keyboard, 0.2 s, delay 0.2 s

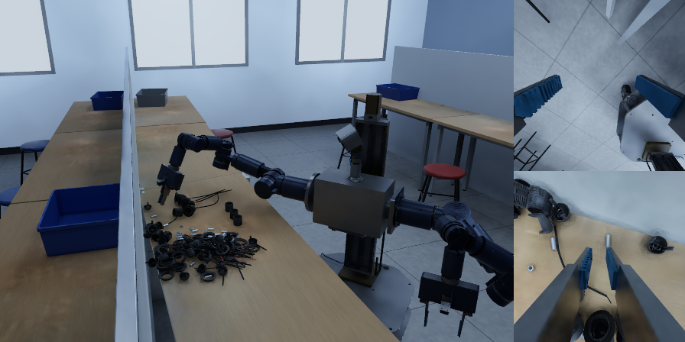R -438 794 1768, -35 90 -26, -58 2 82, 18. L 581 910 1070, -4 99 -10, -87 2 49, 92. Base. Head -58 32. Camera 871, 0 34 94, 100 0 0

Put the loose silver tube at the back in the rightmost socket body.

-
